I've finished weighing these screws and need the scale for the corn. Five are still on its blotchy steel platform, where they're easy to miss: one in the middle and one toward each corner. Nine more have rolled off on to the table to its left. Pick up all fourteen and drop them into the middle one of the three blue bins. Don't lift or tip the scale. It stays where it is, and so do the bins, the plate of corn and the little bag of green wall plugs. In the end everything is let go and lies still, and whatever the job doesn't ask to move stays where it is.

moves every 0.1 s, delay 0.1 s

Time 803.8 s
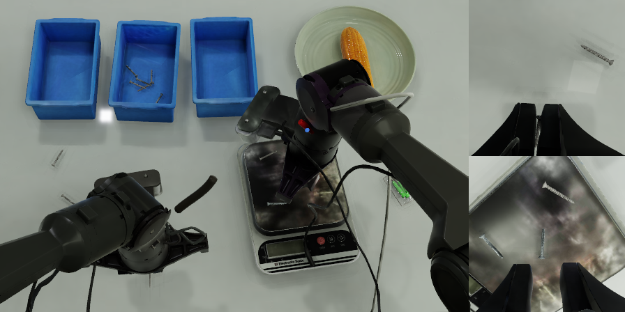C565 R532697335499600501549499587018 L480708305501600500599499513002

R502505496 L499496502
R501505497 L499497502
R501505497 L499497501
R501505497 L499497501
R501505497 L499497502
R501505497 L499497502
R501505497 L499497502
R501504497 L499497501
R501504498 L499497501
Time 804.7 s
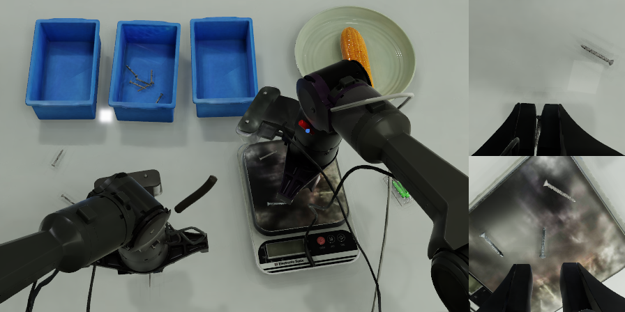C565 R532697334500600501549500587018 L480708305501600500599499513002

R501503499 L500497501
R500502499 L500497501
R500502499 L500497501
R500502499 L500497501
R500502500 L499497501
R500502500 L499498501
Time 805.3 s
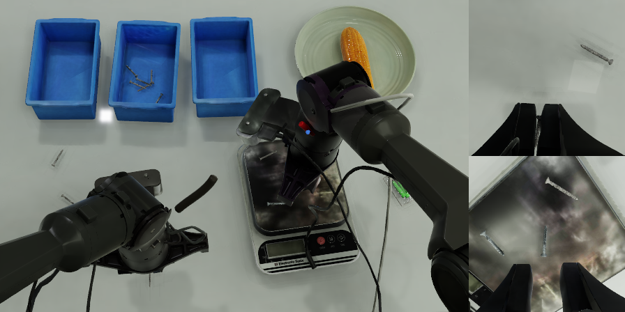C565 R532698334500600500549500587018 L480708305500600500599500513002

R500502500
R500502500
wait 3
R499509498500508500500 L500491512501502499499
R499517497500516500500 L501483524503503498499
R498520498500515500500 L501475538505506497499
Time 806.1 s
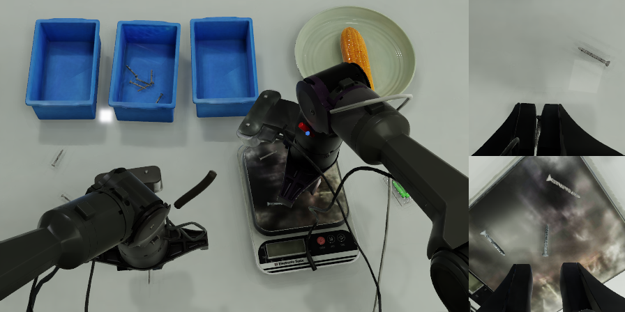C565 R533700332501600498554501584018 L480705308502600501599498510002

R497520501501509501500 L500471546506508496499
R497516502502503501500 L499469555508510496499
R497513502 L499469560509512497499
R497512502501501500495 L499469566511514498499
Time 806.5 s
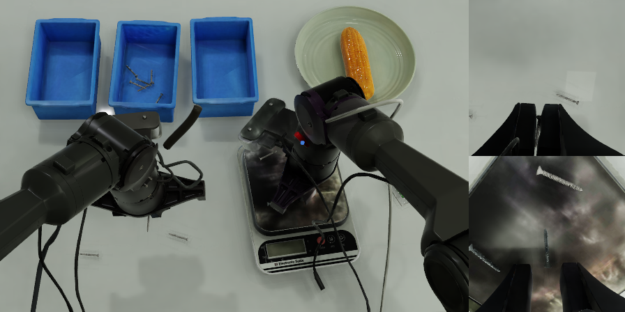C565 R533705332501600498560501580018 L480694326507599510600493500002

R497514502501501500495 L499469570512515498499
R497514502501501500490 L498471574513516499499
R497513502501501500492 L498474577514517500499
R498513502501500500491 L499482575514517501499
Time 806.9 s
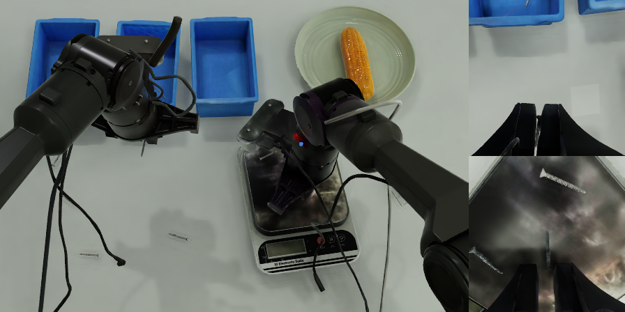C565 R532705332500600498560501580005 L478686350510598520598493482002

R499513503501500500495 L499489573515517501499
R499513503 L500501565515516501499
R500513503 L501510559515516502499
R499503503 L504516546514514501499
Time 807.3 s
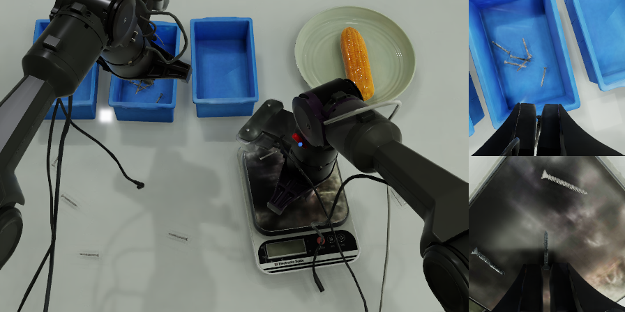C565 R532705332500600498560501580004 L476690370511596527593499464002

R500494503 L506516538515513500499
R500485503 L506503526513509498519
R499476503 L506490518511505497519
R499479503 L504474505508506499512
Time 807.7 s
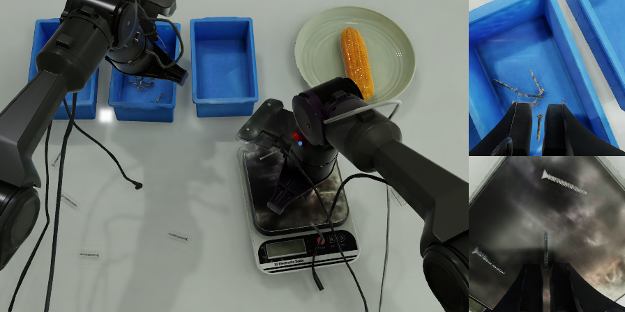C565 R532703332500600497560502580004 L476699377512595530588504453019

R499484503 L503463496506509501500
R499490503 L498461476504516504500
R499492504 L494460459502521507500
R499492504 L491473443501528509500
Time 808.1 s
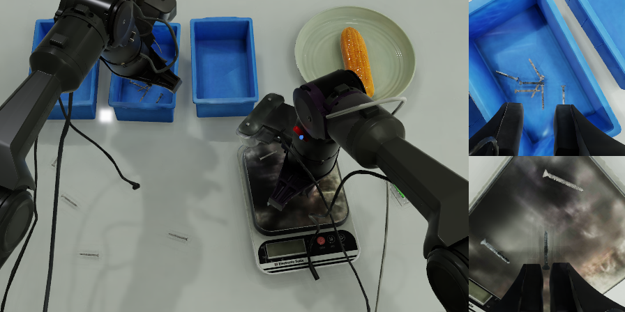C565 R532701332500600497560502580004 L474694370510596526580507441020

R499492504 L490487433499531510500
R499493504 L489503426497535510500
R499493504 L489513426497537509500
R499492504 L489520429497538508500
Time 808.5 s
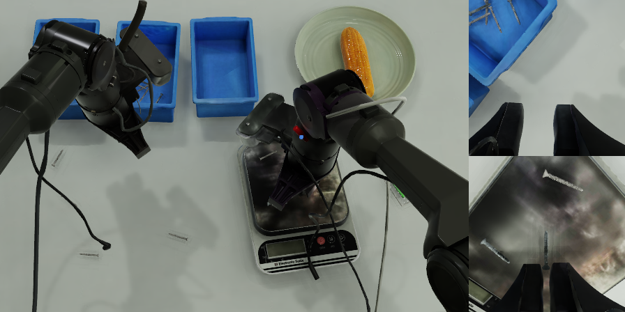C565 R532701332500600497560502580004 L468694343506599513552508415020

R499493504 L489525430496538507500
R499493504 L490527436496536506500
R499493504 L490527441495534505500
R499492504 L493524453496528503500
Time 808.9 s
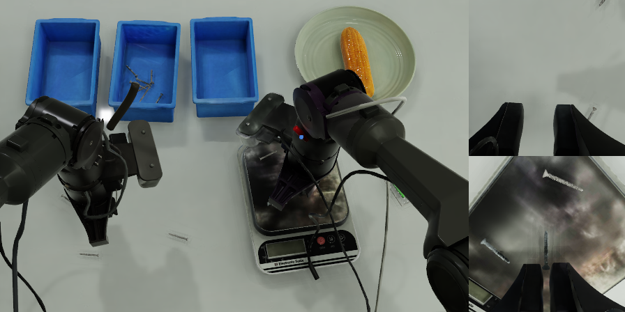C565 R532701332500600497560502580004 L463703320501600502513502401020

R499492504 L494521462497523502500
R499494504 L498514478499514501500
R499495503 L501508490500507500500
R499495503 L503504498
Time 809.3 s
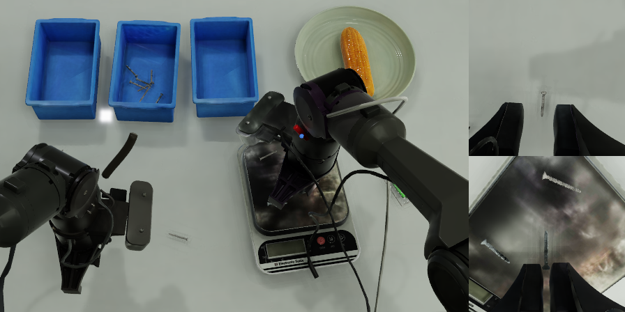C565 R532700332500600498560502580004 L461707310499600499493499400020

R499495503 L503503499
R499495503 L503503499
R500495503 L502503499
R500495503 L503503499
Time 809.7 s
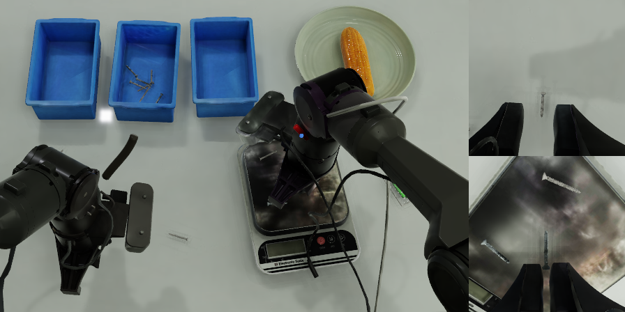C565 R532700332500600498560501580004 L461707310499600499493499400020

R500496502 L503503499
R500497502 L503503499
R500497502 L502503499
R500497502 L503503499
R500497502 L502503499
R500497502 L502503498
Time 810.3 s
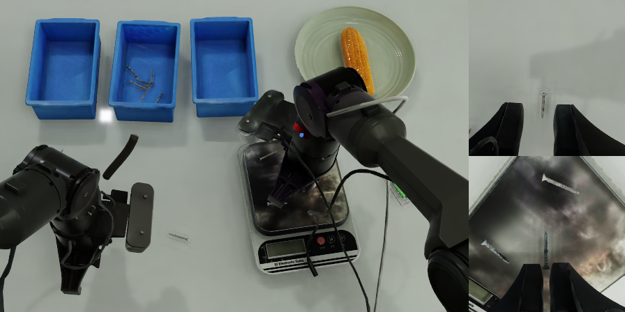C565 R531700332500600498560501580004 L461707310499600499492499400020

R500497501 L501503498
R500498501 L501503499
L501503498
L501503499
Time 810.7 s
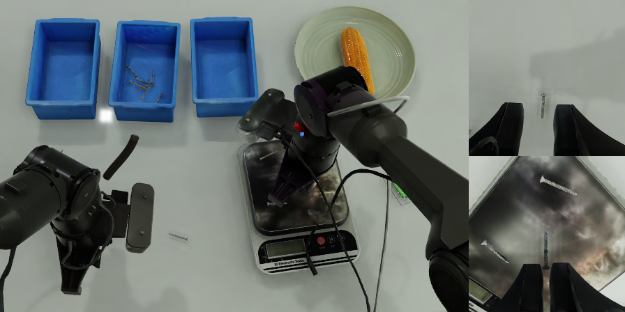C565 R531699333500600499560501580004 L461707310499600500492499400020

L501503499
L501503499
L501503498
L501503498
L501503499
L501502499
L501502499
L501502499
R488492508504498502497 L502510498499502500500
R477484516508496504497 L502517497499504500500
R460475525513494507497 L501521497499503500500
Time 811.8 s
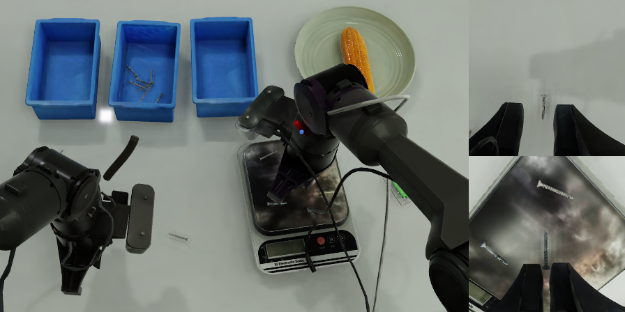C565 R529697335498600503560499580004 L461708310500600500490500400020

R449472529516492509497 L501523497
R438471536518491511497 L501519498
R432472541519491512497 L501516498
R426473546521492514497 L501514498499500500495
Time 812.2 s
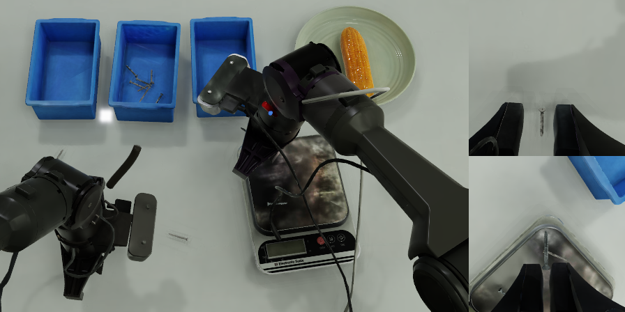C565 R512687345487597519552491585004 L461713310500600500489500401020

R423472550523493516497 L500514498499500500495
R425477553523494517497 L500511498499500500489
R427480556523495518497 L500511498499499500491
R438491556523497517497 L500511498499499500491
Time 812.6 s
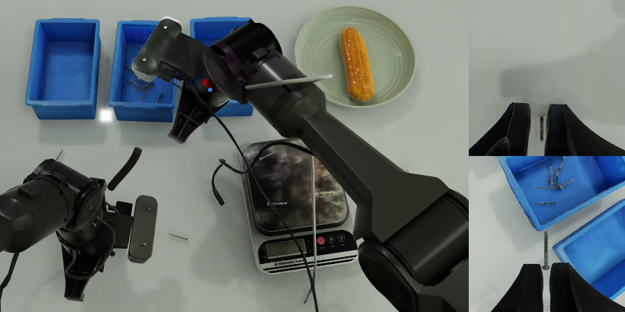C565 R488684360472589535548481586004 L461714310500600500488500401004

R447498556522499517497 L500508498
R462503549520501516497 L500508498
R473504543519501516497 L500508498
R482492530516501513516 L500499498
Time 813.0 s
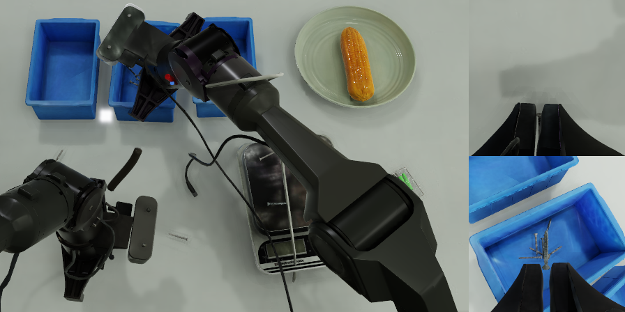C565 R476694373463580547550475583004 L461714310500600500488500401002

R489479521513501510516 L500490498
R499467507508499505511 L500482498
R505460497505497500500 L501475499
R518460483502494495500 L501481499
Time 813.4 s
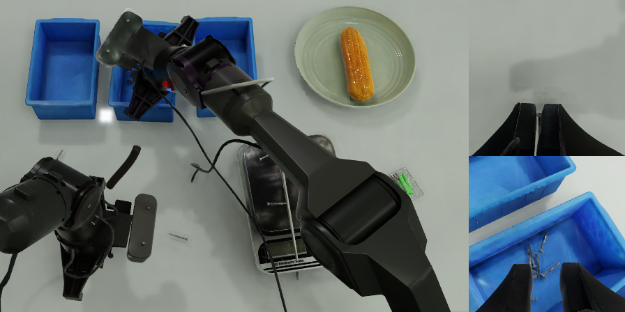C565 R476696374462579548549473583018 L462710310500600501488501401002

R528462472499492491500 L500490498
R537472461496490487500 L500497498
R543482454494488485500 L500499499
R548493448491486484500
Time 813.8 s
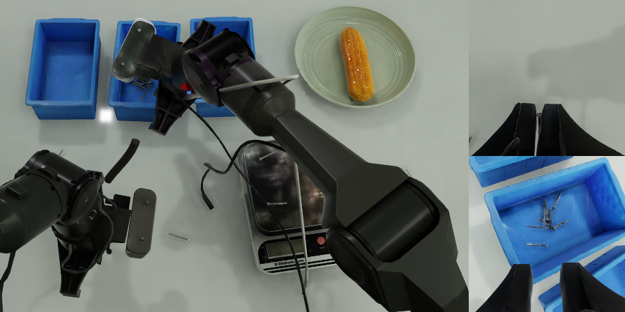C565 R488691361472589536535475590018 L462708310500600501488501401002

R550501445490485483500
R550507445488485484500
R550512444487485484500
R546515448486486486500
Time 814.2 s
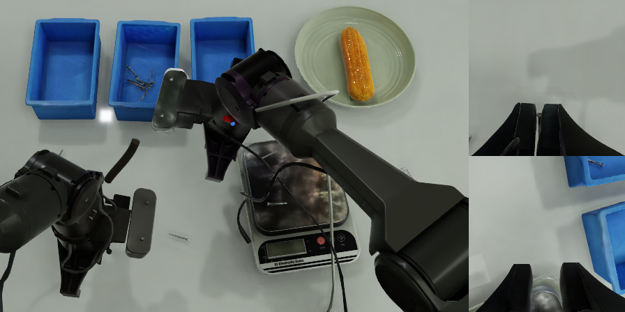C565 R506693341487598517515485598018 L462707310500600500488500401002

R543517451486487488500
R535517461488489490500
R529517467490491492500
R518511480493494495500
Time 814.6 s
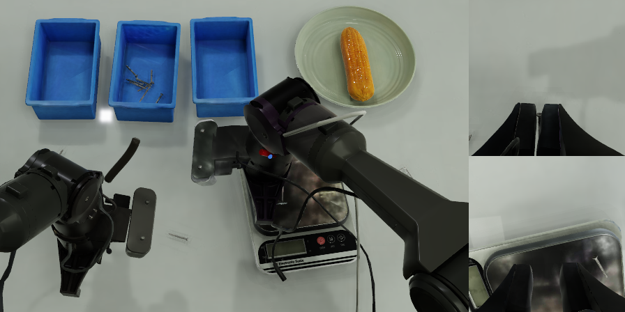C565 R518697328498600503502497600018 L462707310500600500488500401002

R510507489496497498500
R505504495
R503504496
R503504497
